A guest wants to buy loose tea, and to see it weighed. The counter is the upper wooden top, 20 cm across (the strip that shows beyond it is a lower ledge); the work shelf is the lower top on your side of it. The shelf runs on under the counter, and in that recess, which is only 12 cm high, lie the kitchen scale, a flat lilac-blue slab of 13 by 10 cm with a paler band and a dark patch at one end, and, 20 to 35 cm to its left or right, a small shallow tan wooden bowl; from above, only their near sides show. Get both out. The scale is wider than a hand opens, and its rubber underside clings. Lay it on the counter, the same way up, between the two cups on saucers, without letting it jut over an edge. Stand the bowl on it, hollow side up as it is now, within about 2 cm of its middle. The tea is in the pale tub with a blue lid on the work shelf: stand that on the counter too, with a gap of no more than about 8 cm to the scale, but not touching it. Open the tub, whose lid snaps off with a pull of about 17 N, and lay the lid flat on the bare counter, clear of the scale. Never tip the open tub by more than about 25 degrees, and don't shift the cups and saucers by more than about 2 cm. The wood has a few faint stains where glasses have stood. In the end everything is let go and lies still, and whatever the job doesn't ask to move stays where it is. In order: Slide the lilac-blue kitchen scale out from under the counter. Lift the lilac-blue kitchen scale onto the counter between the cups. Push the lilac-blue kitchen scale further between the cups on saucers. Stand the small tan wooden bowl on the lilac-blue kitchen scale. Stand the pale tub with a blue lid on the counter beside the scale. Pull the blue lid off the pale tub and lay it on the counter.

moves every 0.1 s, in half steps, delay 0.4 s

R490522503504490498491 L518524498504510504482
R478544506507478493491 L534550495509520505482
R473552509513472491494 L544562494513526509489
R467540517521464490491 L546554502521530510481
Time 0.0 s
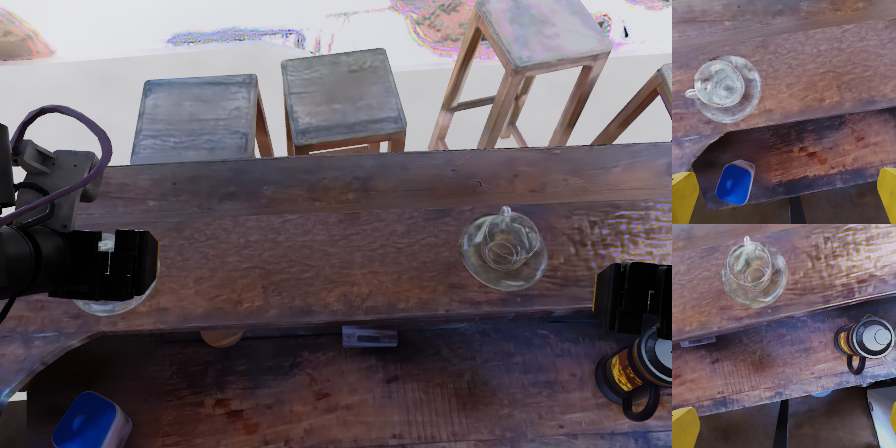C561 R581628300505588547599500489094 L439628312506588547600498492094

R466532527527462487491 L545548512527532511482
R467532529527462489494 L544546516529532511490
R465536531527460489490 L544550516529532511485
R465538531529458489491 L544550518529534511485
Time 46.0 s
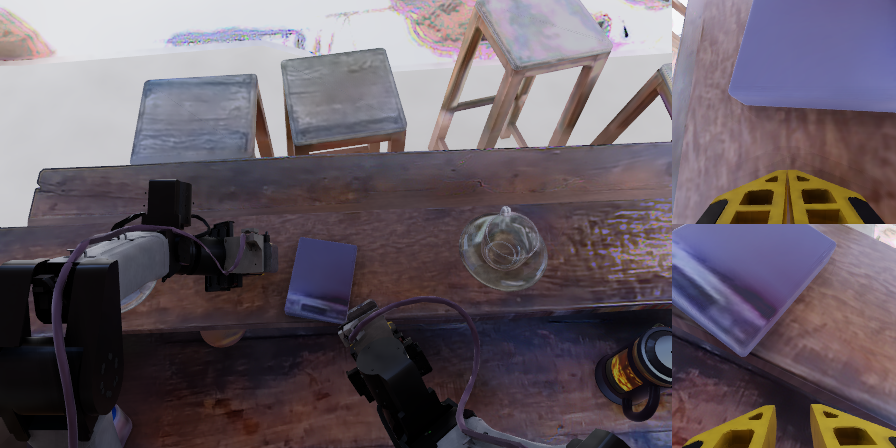C561 R515697315475562575583475549012 L473701344570566526504533406000

R462450542510424501500
R464464544508424499500
R460484544504426496500
R460492542502426496500
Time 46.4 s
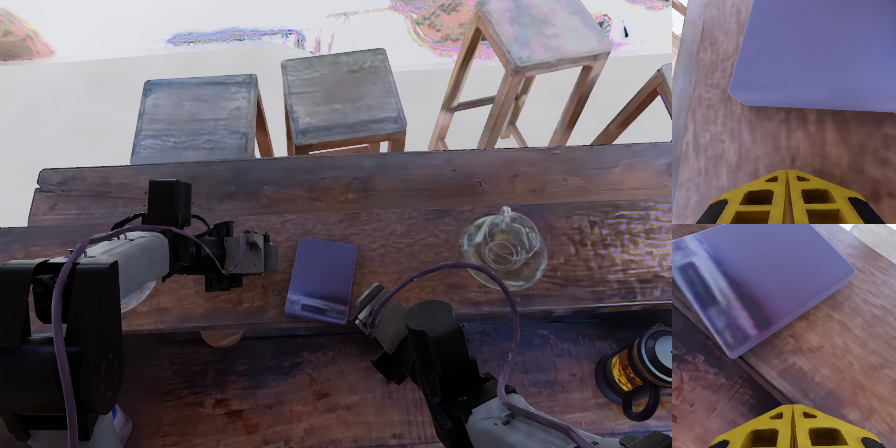C561 R517694319459564565569475568000 L473701344570566526504533406000

R464494524502444500500
R467498517502448502500 L509502491500510498500
R471502513502454502500 L517502486500518498500
R472502525504458502500 L522504482500522498500
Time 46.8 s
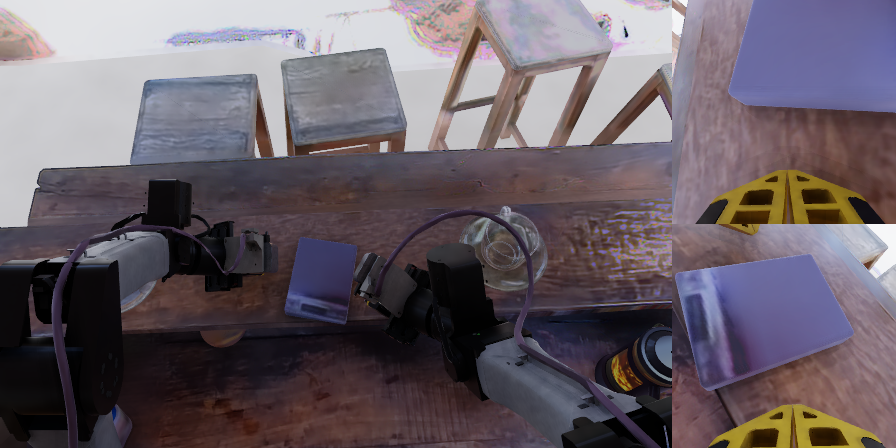C561 R514690330441565548542474587000 L473701344570566526504533406000

R478504518506468503500 L524508478498522498500
R480506506505478506500 L522512474496520498500
R484506500505484506500 L522512474494520497500
R482504506507488507500 L522510478496518496500
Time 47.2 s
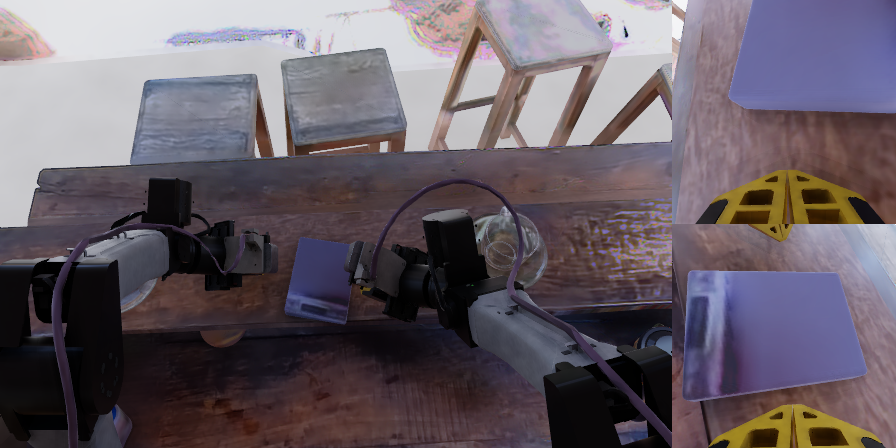C561 R510692334434567534523475594000 L474700344571566525500535406000

R481502510507490507500 L520508480496518496500
R481504510509490507500 L522508478496516498500
R481500512509492507500 L520508480494514499500
R483492514511492509500 L516508480494510499500
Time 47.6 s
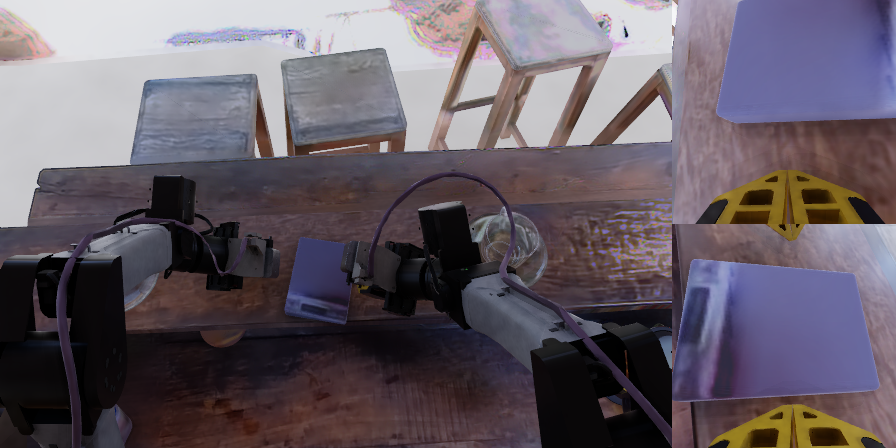C561 R510695334433568529518477596000 L475700343573565519493535407000

R483488514511492509500 L513510485494508499500
R483488512511492509500 L511510485494506499500
R485490511509492507500 L509508487494506499500
R485490509509492507500 L509508489494504499500
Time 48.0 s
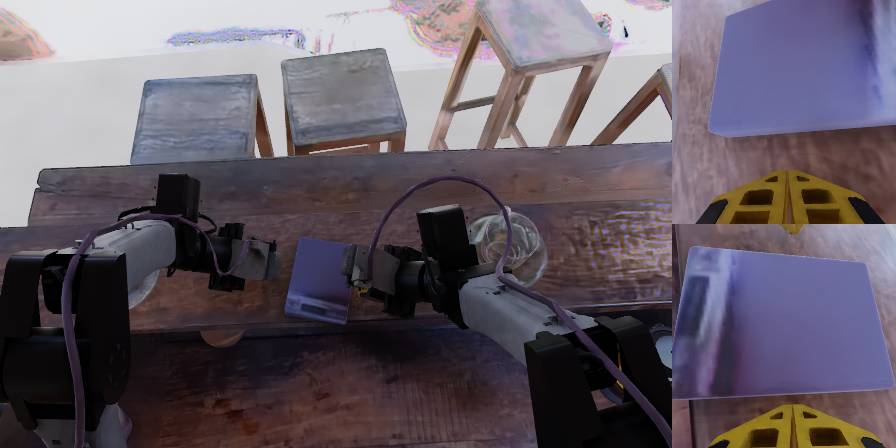C561 R510697334433569528518478596000 L477700341574565515488536407000

R487490507507494507500 L509506491496504498500
R489488509507494505500 L505504493
R491488507506496503500 L504502496
R495492507
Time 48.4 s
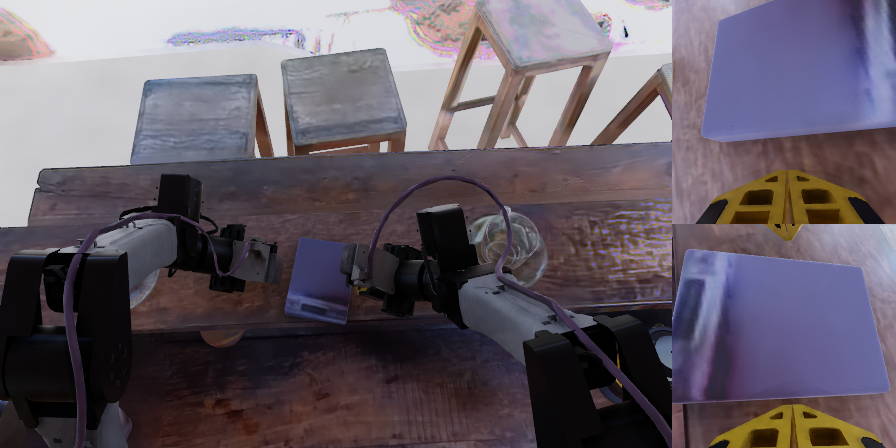C561 R509698334432568529517477596000 L478701341575565513486534407000

R498496502
hold
hold
hold
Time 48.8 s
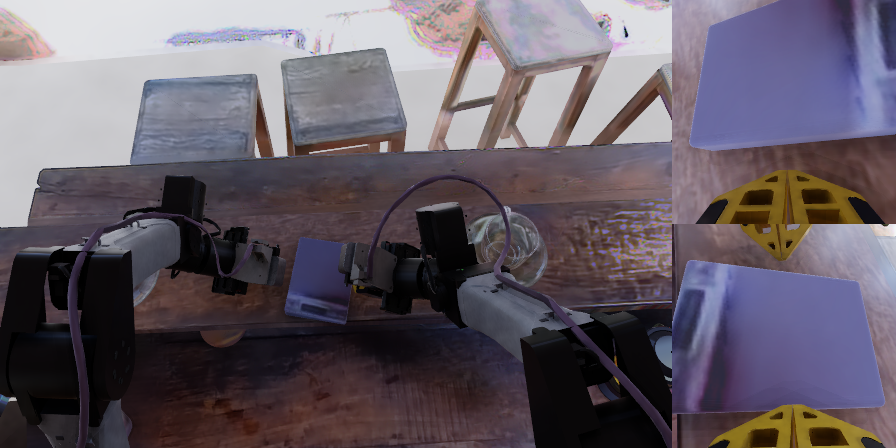C561 R508696335430565529515474595000 L478701340575565511485533407000

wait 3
R512506495504502496500
R521510492507504491500
R527512489509506487500
R527508491509506489500
R520502500509506491500
R515496507510504495500
R513500505510504497500
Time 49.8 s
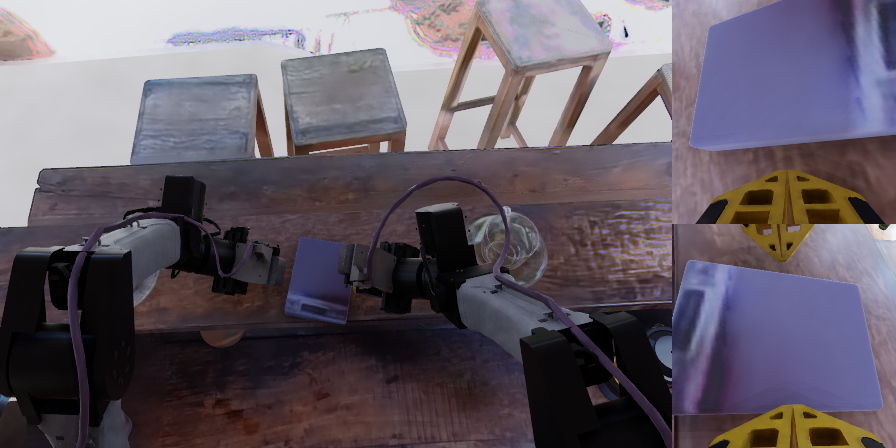C561 R508697335430565529514473595000 L478701340575565511485533407000

R512506503506504497500
R512514499504504498500
R512512501504504496500
R512514499502504496500
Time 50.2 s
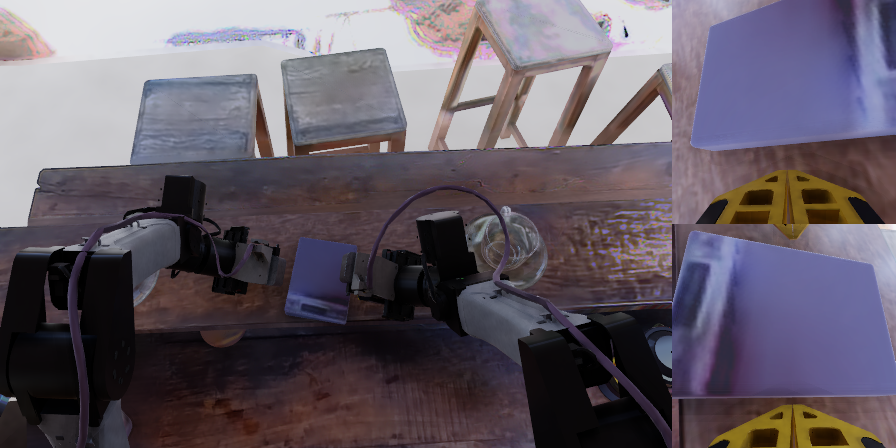C561 R509699334432567531514470594000 L478701340575565512485534407000

R514516497500504496500
R514516495500504496500
R514516495498504496500
R513516493498504496500
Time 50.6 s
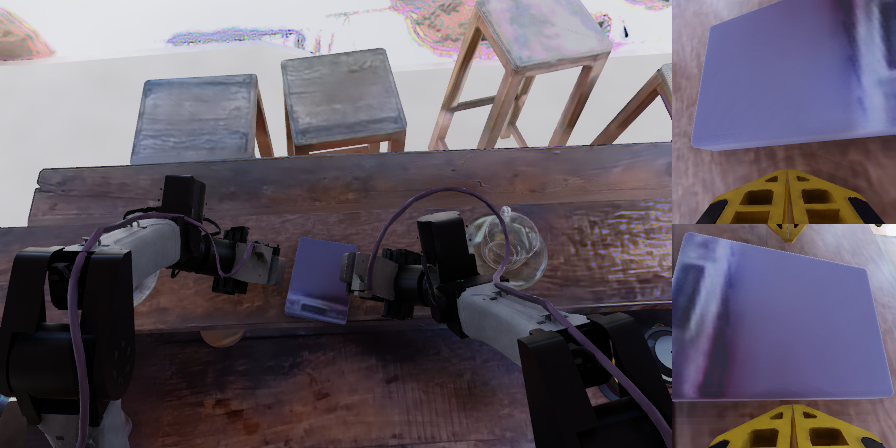C561 R509699335432566533514468594000 L478701340575565512485534407000

R512514495
R508510497
R504504500
hold
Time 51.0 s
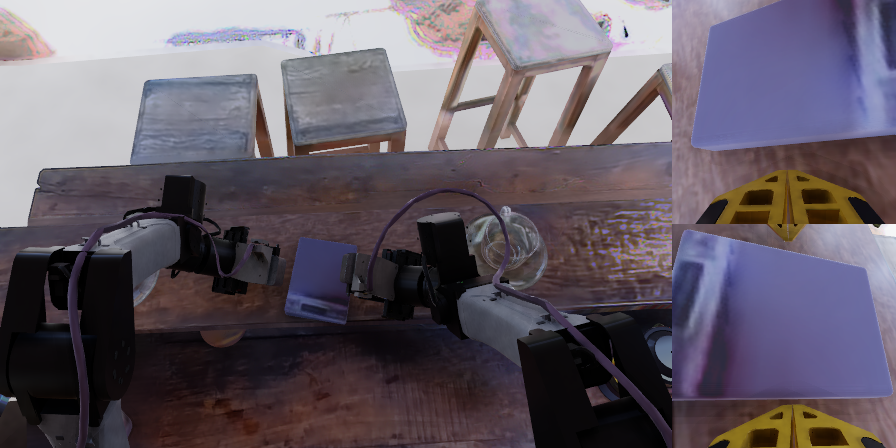C561 R509700334432566533514468594000 L478701340575565512485534407000

hold
hold
R500508502 L506504495
R498514504 L513508493
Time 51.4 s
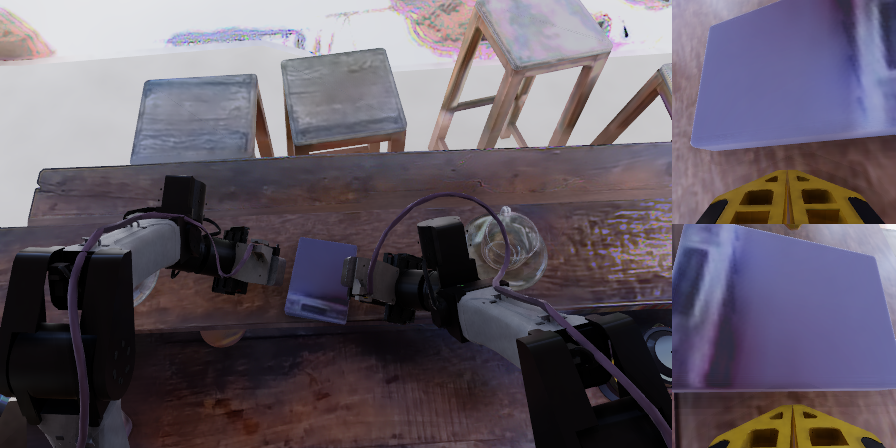C561 R510701334433567533515468594000 L478701340575565512485534407000

R496520504 L515512493
R494522505 L514514499
R486512505 L513508505
R482506504 L515504505
R478502498498498500500 L518502496496500498500
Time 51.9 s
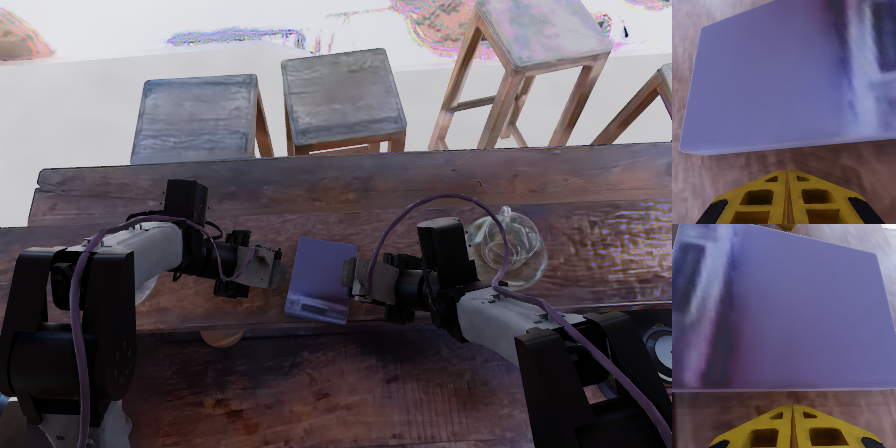C561 R510703334434567533515469594000 L480703338575565510484533407000

R471498493496496502500 L519502488494502497500
R469488495499494506500 L521494488493502495500
R468476501501494508500 L525486490495504492500
R464464505505492510500 L527476491497506490500
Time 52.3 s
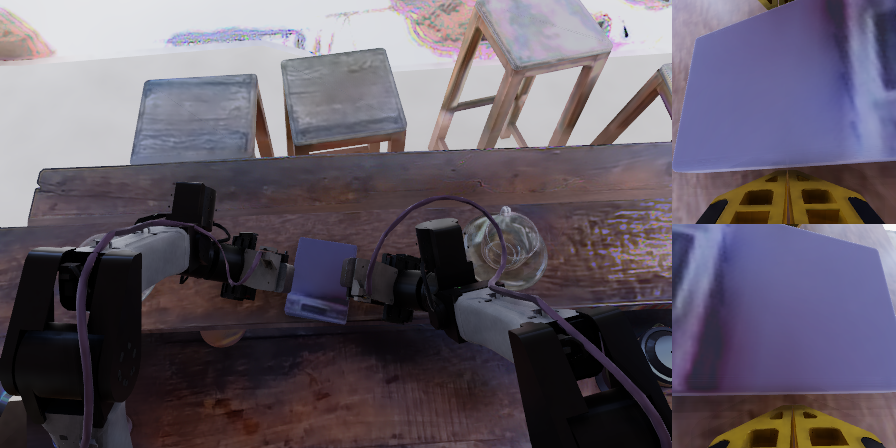C561 R510703335433566534515466593000 L482703338576564511484535408000

R463454510507492513500 L529466493499506488500
R460446520509492513500 L530460503499506488500
R459440530509492513500 L531454513501506486500
R458440542509490513500 L531452529501506488500
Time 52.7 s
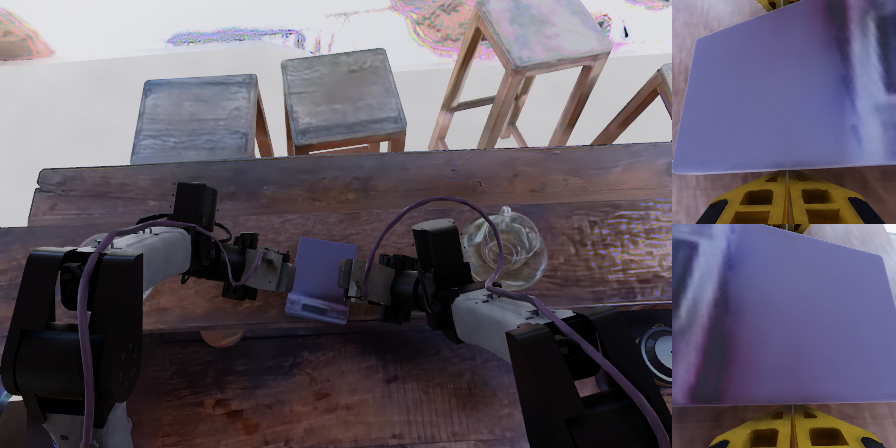C561 R509703335433566534514466593000 L482703338576564511485534407000

R457442552509490515500 L530456539503506488500
R454452549509488515500 L528470540499506488500
R454460541507488513500 L527480532497506488500
R454470522505486514500 L524490516495506488500
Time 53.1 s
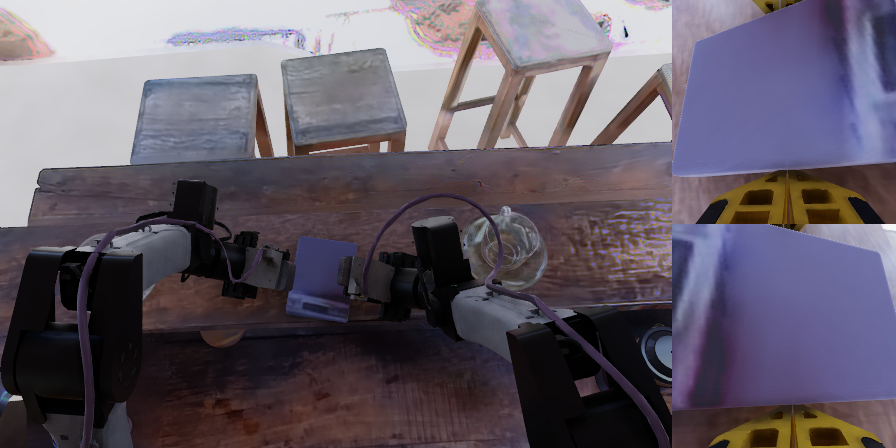C561 R509702337434567535515466593000 L482701340576564511485534407000

R457474512505486514500 L522494504495506490500
R458478504505486512500 L522494496497506490500
R460480502505488512500 L520496496499506492500
R472488501503490510500 L512496501500504496500
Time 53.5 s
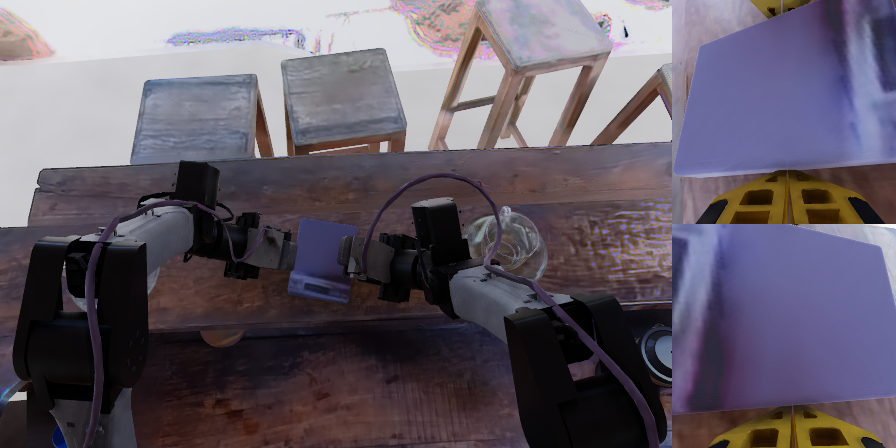C561 R509703344435567535516467593000 L483701347576564512485534407000

R482494500501494506500 L504498502500502498500
R492496501498496504500 L494498505500500500500
R498498500498498502500 L489498507500498502500
R502498500 L485498507
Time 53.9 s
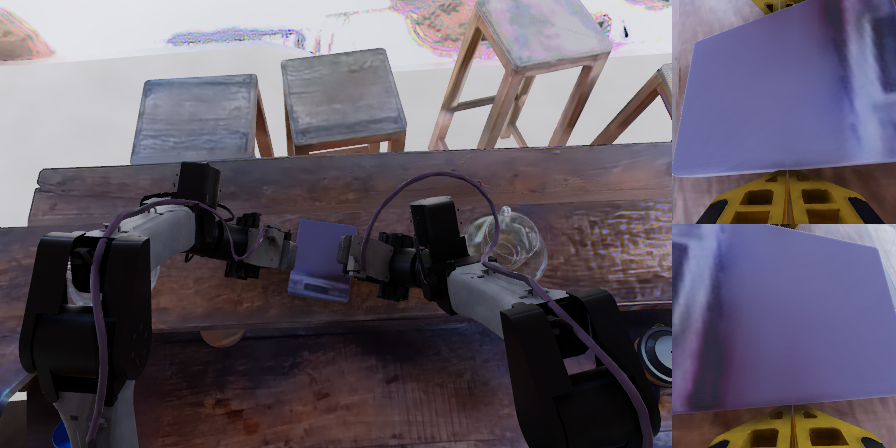C561 R509703344435568535516467593000 L482703346576564511485533407000

R504496498 L481494510
R508494495 L481492510
R512490495 L475488512
R513488493 L475486512
R513486491 L475486512
R507486489496496502500 L483488512
R503486488 L487490511
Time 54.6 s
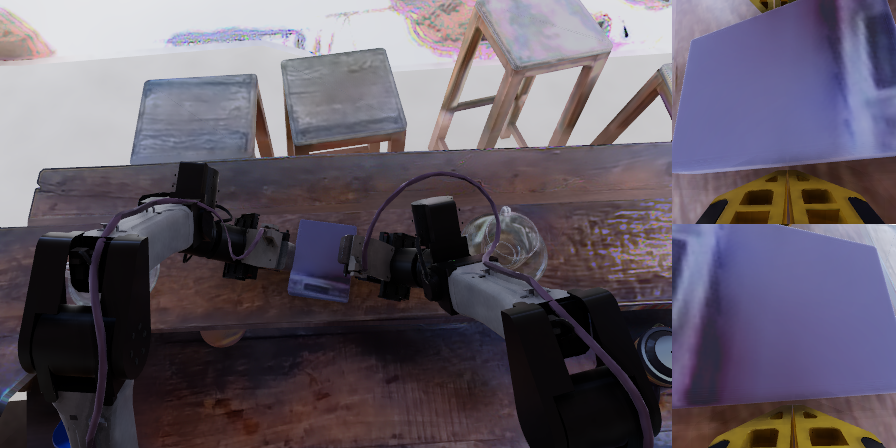C561 R510703344435568535516467593000 L481703346576565510485532407000

R499486488 L491492509
R499486488 L493492509
R499486488 L493492509
R499486488 L493492511
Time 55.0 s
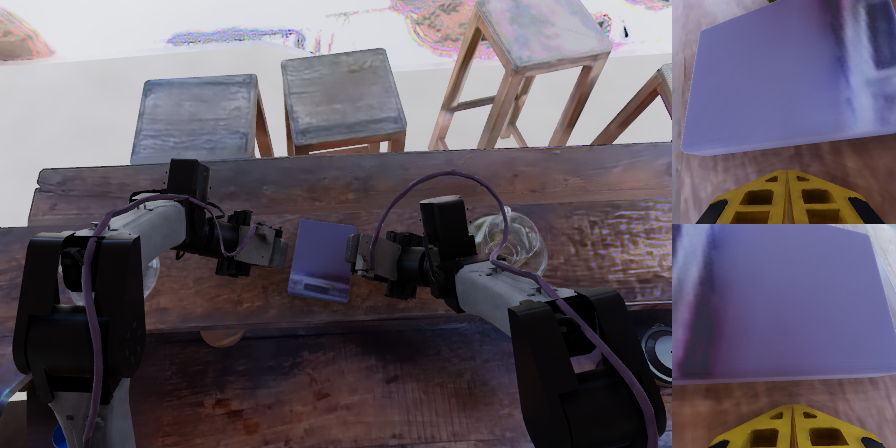C561 R512703344435567535515467593000 L479702347575565511485533407000

R499486490 L493494509
R497486494 L495496507
R498486500
R498488504
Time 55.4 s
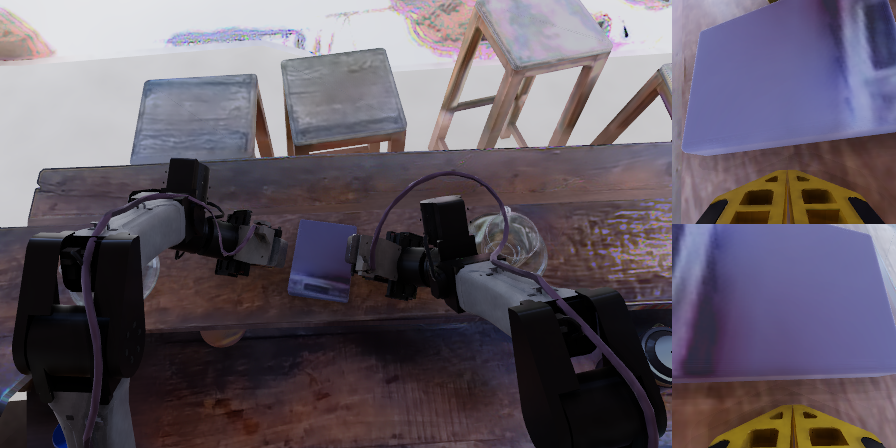C561 R512703344435568534515468593000 L479701347575565511485533407000

R498490504
R498494504
R498496504
R498498504
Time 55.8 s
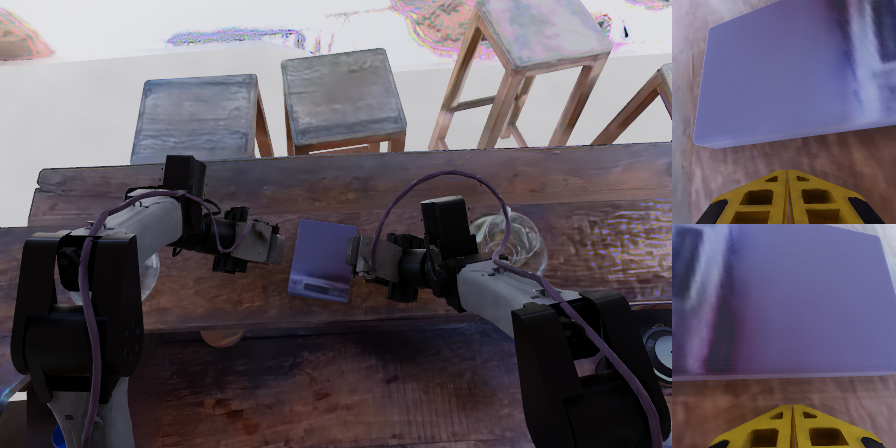C561 R512703342434568532514470594000 L478701348575565511485534407000

R498498504
R498498504
R498498504
R498498504
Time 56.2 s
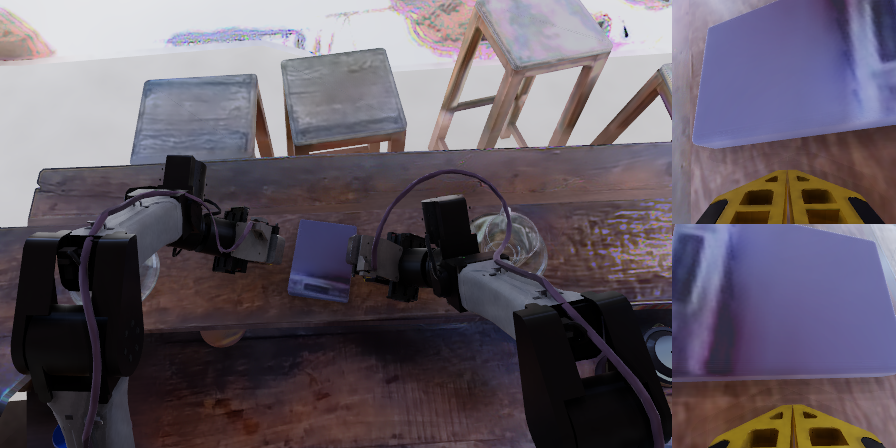C561 R512702342434568532514469594000 L478701348575565511485534407000

hold
hold
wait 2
R521480488500504500514 L481482490500498502514
R542460476498506500506 L460464480502498504506
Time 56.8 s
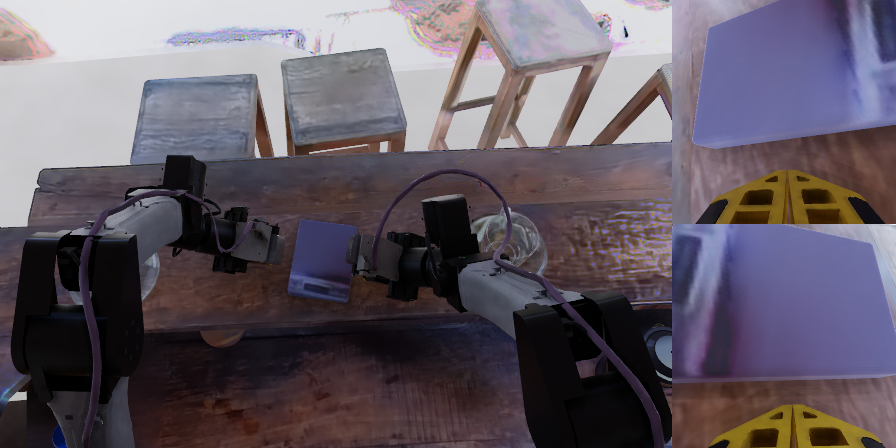C561 R512702343434567533515469594000 L478701348575565511485534407000

R557444460494516501514 L456456456507492509506
R560438454490522503508 L462446433512486517500
R555448443484528502508 L474446418516484523500
R540478454482524502500 L483460449516486521500
R544484454478528500515 L480472460518484522508
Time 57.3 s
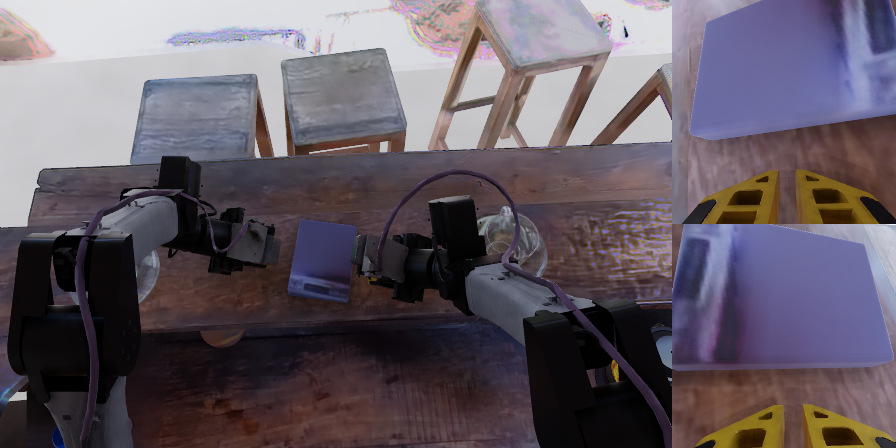C561 R517696341435567536518467593008 L474700346575565512487533406004

R550484453476532500515 L478484454517480527508
R561476444474538498509 L473486432515476529500
R548480459480530498500 L480480456514480525500
R550484457480532498516 L475490466518478524507
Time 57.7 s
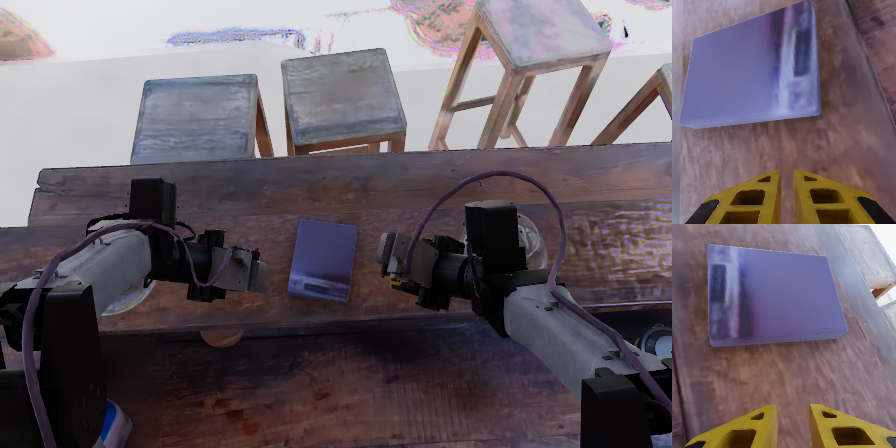C561 R523685335437565542527468591021 L471692334570569520490537408010

R553494447474536500515 L470506463519476528507
R560494438472538501509 L469516447517474529500
R564488438474542500518 L467522451521472530507
R566492435472544501518 L464530461525468532507
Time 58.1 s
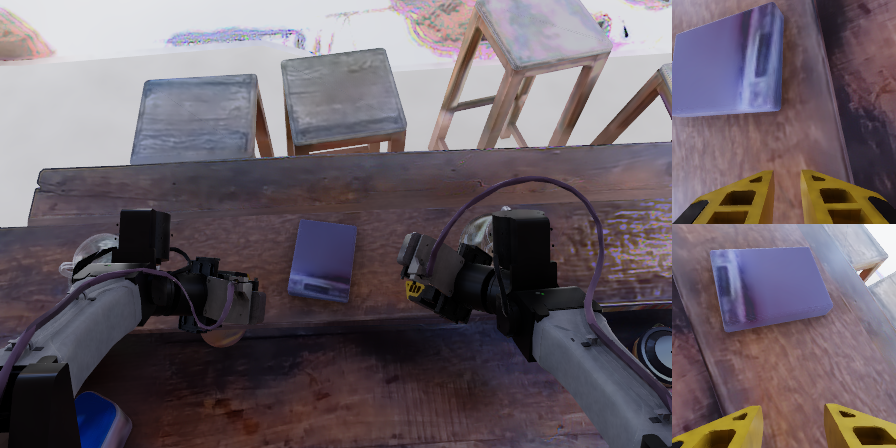C561 R529678329442566547539472588036 L469689324561574529493542409016

R560506436472540501510 L463534471523468530500
R562516432470544501518 L460542480523466532506
R565522427468546501517 L457544490529464533506
R556526436470540501510 L459538496527468530500
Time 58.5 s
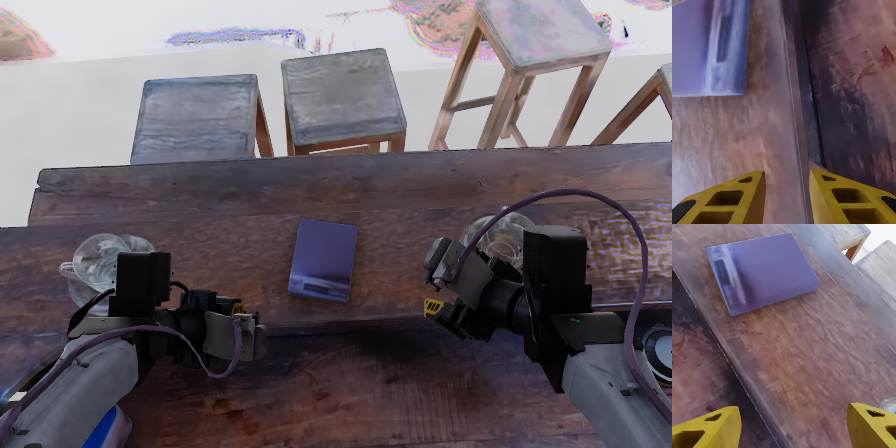C561 R538672321449568553555478581061 L466694312549578538496546411026

R560526434472542501517 L454542506531466529500
R562532430472544501516 L450542523535462531500
R556532434472540501509 L456538524535466527500
R554530437474540502500 L453538539535466527500
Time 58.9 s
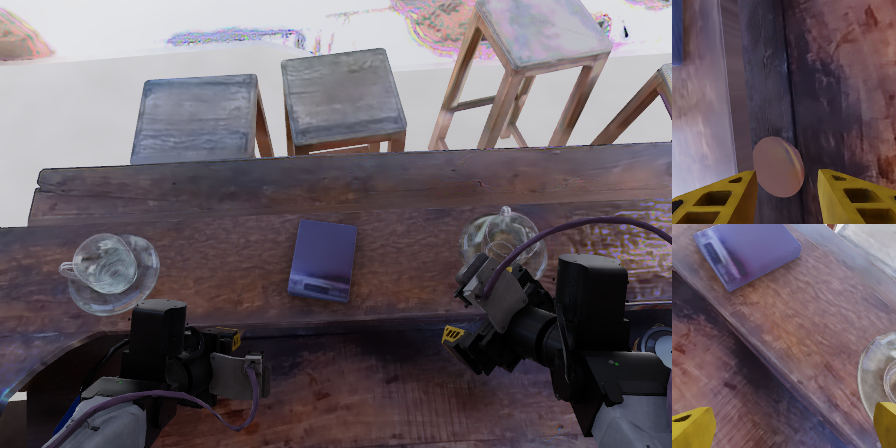C561 R547670312459572556569485570078 L463705303534583545497549413032

R552532437472540503500 L452530565543464528500
R550536437472540503500 L455524575545466526500
R554536433472540503500 L464516582546470520500
R552536435474540502500 L471496595549476511500
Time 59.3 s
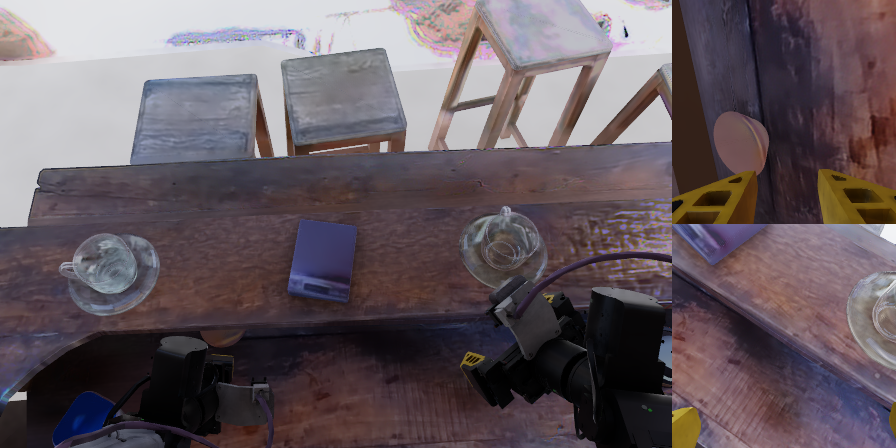C561 R554670304468575558581490558093 L458717300517585550498551414032

R550536435474538502500 L479488596547480508500
R531532451478528502500 L486474582541484504500
R526530457478524502500 L487464557532486503500
R524530462480522502500 L485464536524488504500
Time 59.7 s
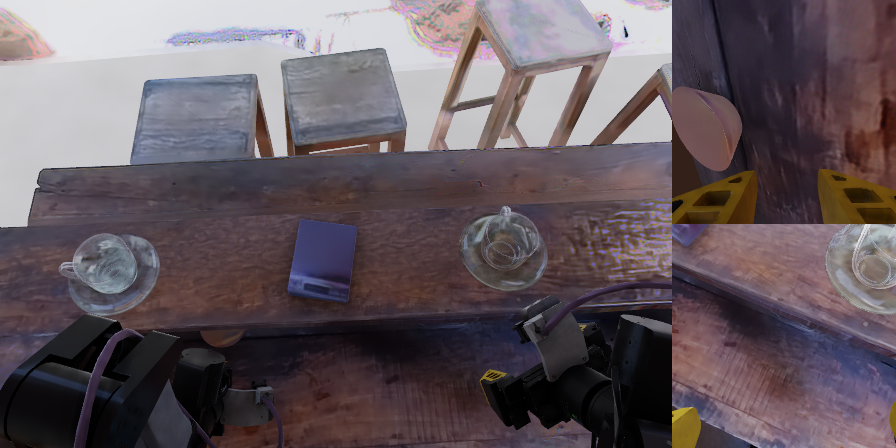C561 R562672296477578558590495542093 L453729303501584555499555416032

R528528461480522502500 L484472520518490504500
R525526463482520502500 L485476515514490503500
R519524466484516502500 L485478511512490503500
R515524468484514502500 L487484507508492503500
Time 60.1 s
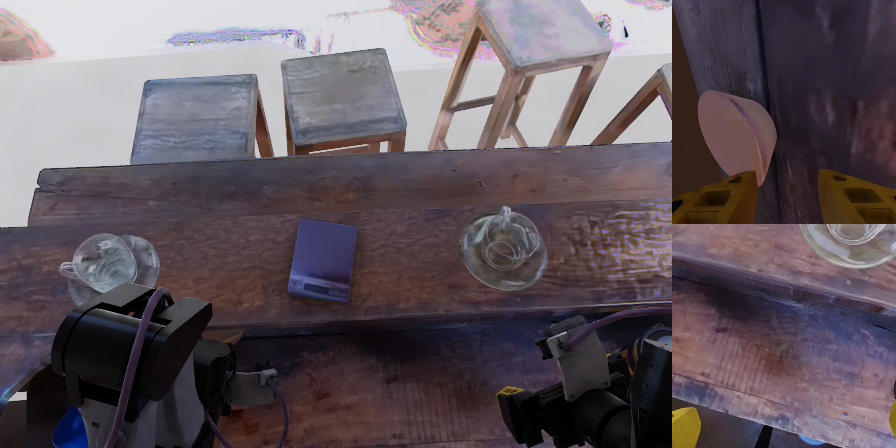C561 R567674290483581556595498532093 L454729312501577564500564423032

R515524470484514502500 L490486505506492501500
R517522472484514502500 L494490505506496499500
R515522472484514502500 L498492504
R512520477486510501500 L501494506
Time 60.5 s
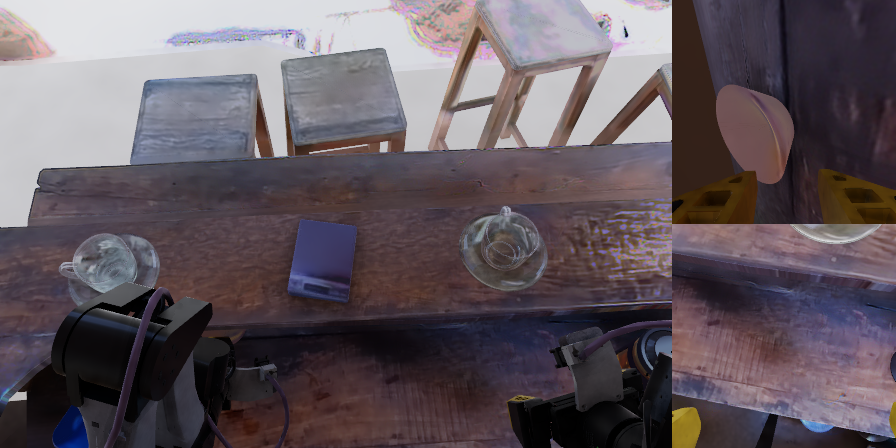C561 R570674287487582555597499525093 L453728313498574567501567426032

R506520481488508501500
R504518484488506501500
R502518484488504501500
R503518486490504501500
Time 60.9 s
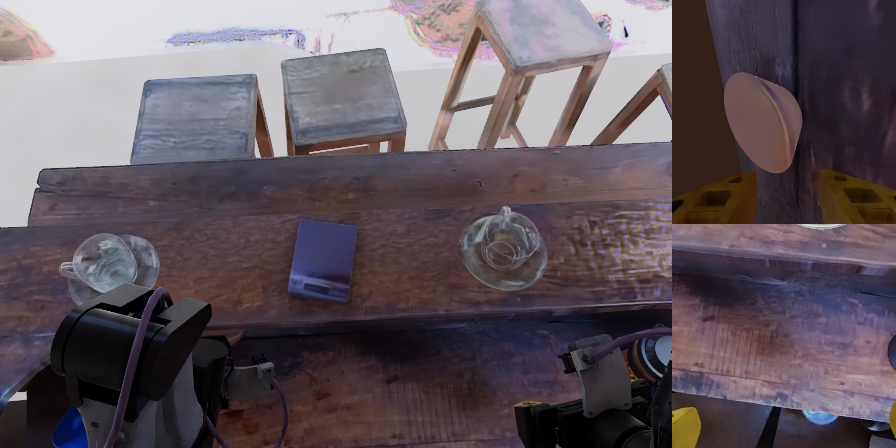C561 R572675285489584554598500521093 L452726314496572569503569428032

R505516487490504501500
R503516488490504501500
R503510492492504501500
R502506496
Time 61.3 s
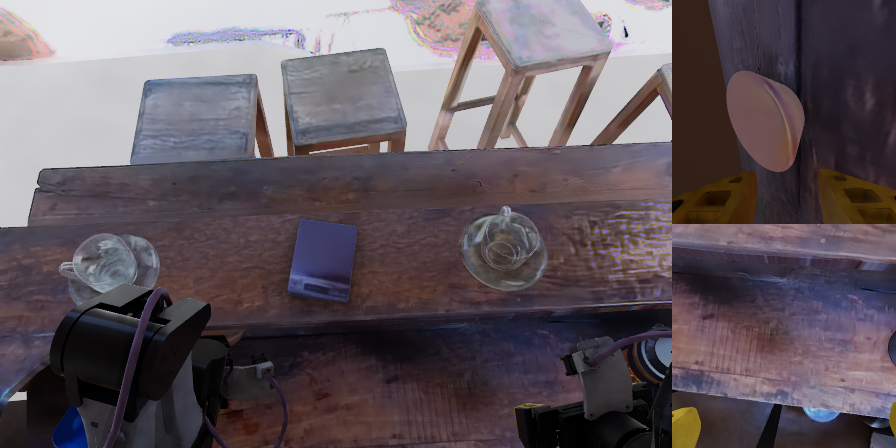C561 R572675285489584553598500520093 L452726314496572569503569428032

hold
hold
hold
hold
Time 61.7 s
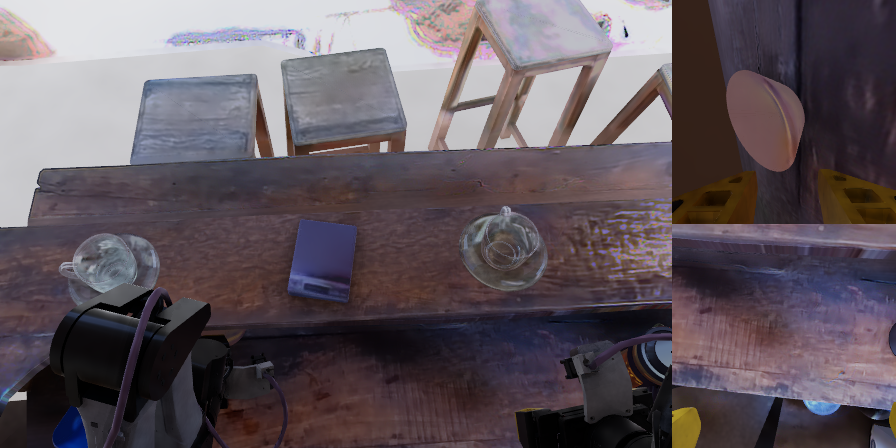C561 R572677283490586551598500519093 L451726314496572569503569428032

L501516510
L500530522
L499540532
L501540534
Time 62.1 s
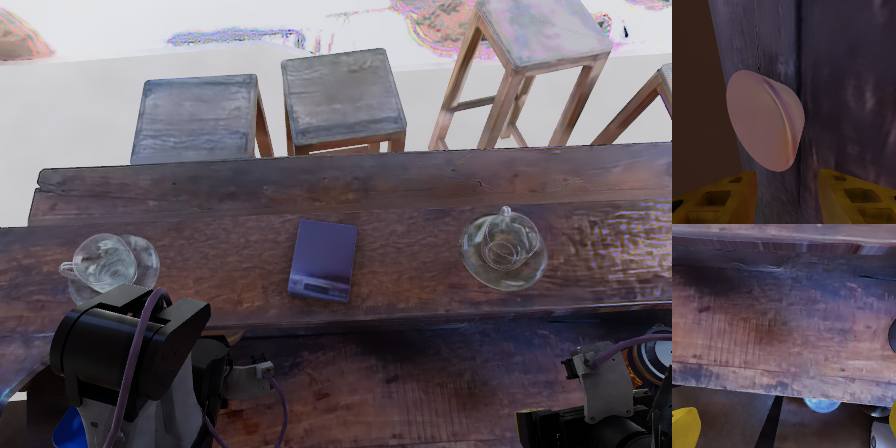C561 R572677283490586550598501518093 L451726314496572569503569428032

L503530530
L504524524
L503516514500502502496
L503510508
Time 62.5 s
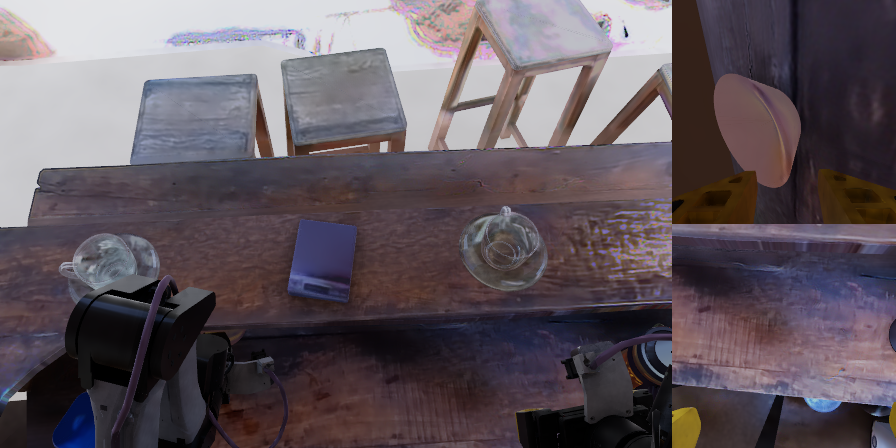C561 R572677283490586550598501518093 L451732317495573568504568427032

L502508502
L502508498
L502508498
L502508498
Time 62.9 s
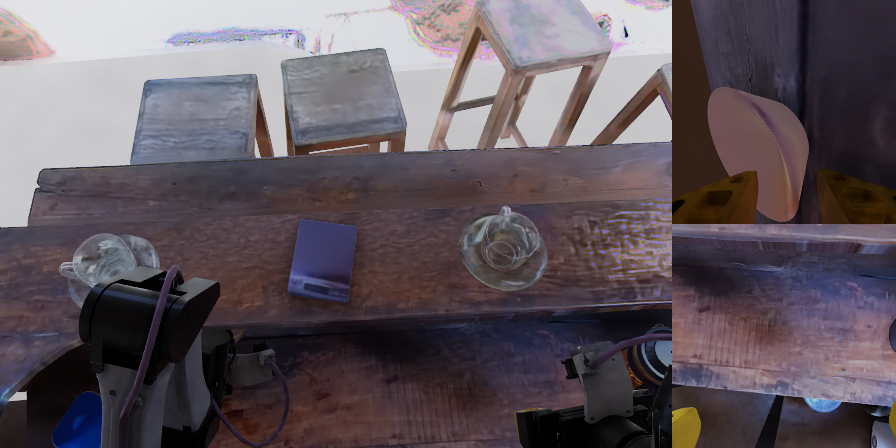C561 R572677283490586550598501518093 L451734321496572569504569428029

L500506498498502502471
L500504498498502502471
L498502498498502502488
L500502498500500500491
L500502498500500500491
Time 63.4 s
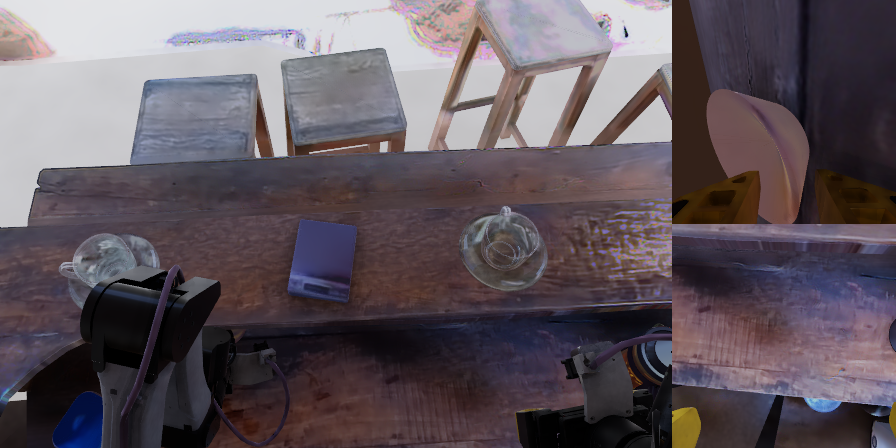C561 R572677283490586550598501518093 L451734321496572569504569428020

L500502498500500500491
hold
hold
L500490484
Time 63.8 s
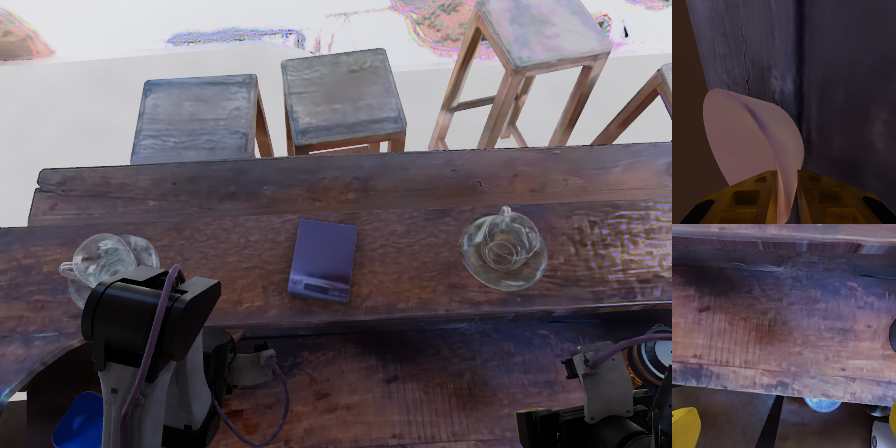C561 R572677283490586550598501518093 L451735321496572569503569428010

L501480470
L503470445492500499491
L505462429484500498491
L506464453490498497491
L506470453485496495491
L502484442480494496491
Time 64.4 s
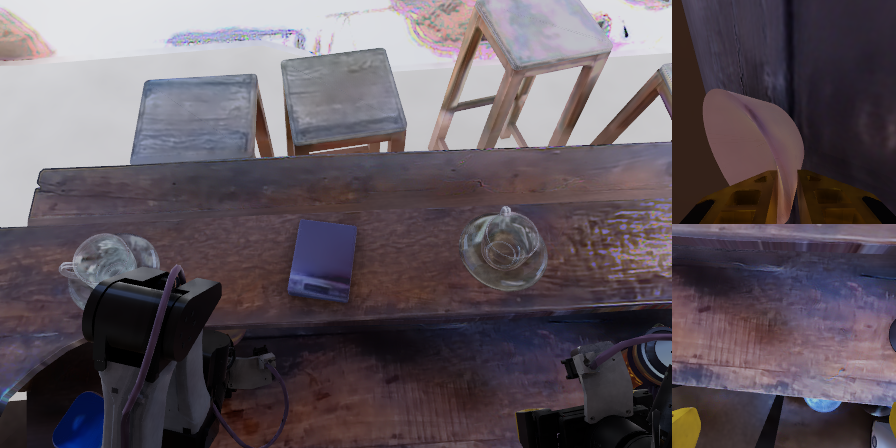C561 R572677283490586550598501518093 L451734316496574567502567426010

L502484432476494498491
L499492444480494498491
L497500448480494500491
L496500454482494500491
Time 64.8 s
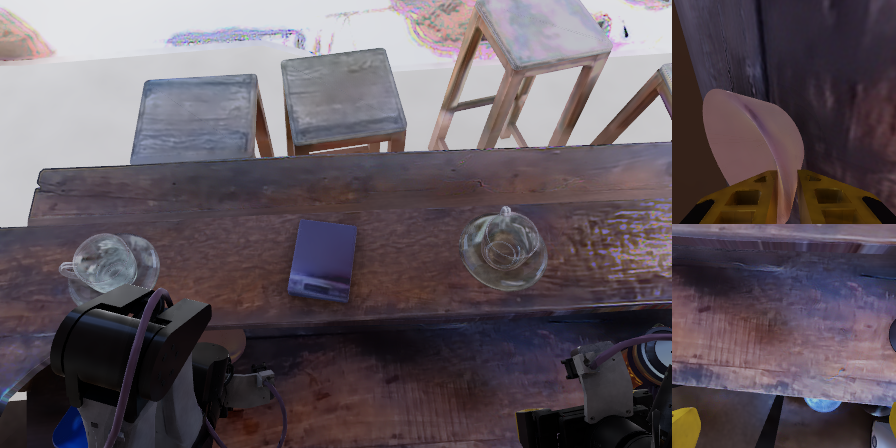C561 R572677283490586550598501518093 L452728308497578562501562422010

L498496454484496500491
L496492462488496499491
L497496466488494499491
L497498468488496499491
